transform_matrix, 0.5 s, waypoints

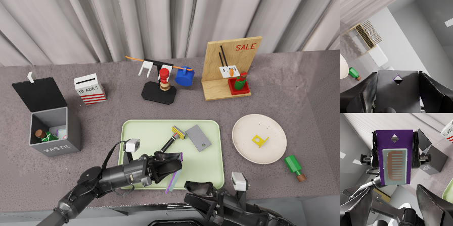R 114 -50 219, 37 91 19, 57 -6 -82, 59. L 179 -21 261, 16 -97 19, -57 7 82, 56. Camera 17 -8 848, 46 0 -89, -3 -100 -2
right matrix: 0.733 0.573 0.367 0.114 -0.410 -0.059 0.910 -0.050 0.543 -0.818 0.192 0.219; gripper: 0.059
left matrix: 0.808 -0.568 0.159 0.179 0.237 0.065 -0.969 -0.021 0.540 0.821 0.187 0.261; gripper: 0.056

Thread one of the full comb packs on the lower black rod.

right matrix: 0.721 0.570 0.395 0.126 -0.444 -0.059 0.894 -0.025 0.533 -0.820 0.210 0.227; gripper: 0.060
left matrix: 0.807 -0.568 0.161 0.179 0.238 0.065 -0.969 -0.021 0.540 0.821 0.187 0.261; gripper: 0.045
